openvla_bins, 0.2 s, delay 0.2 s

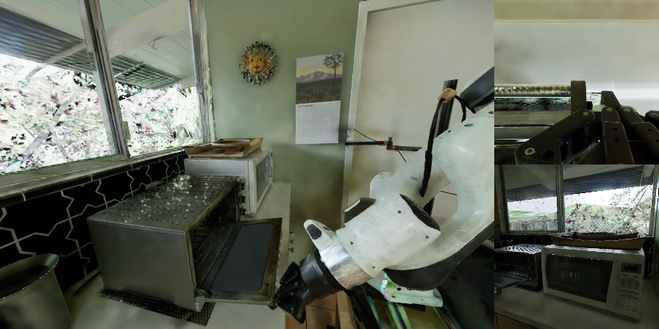R 59 314 388, -64 69 33, -26 21 -94, 0. Camera 477, -4 -97 -23

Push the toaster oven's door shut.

108 100 126 128 127 129 1
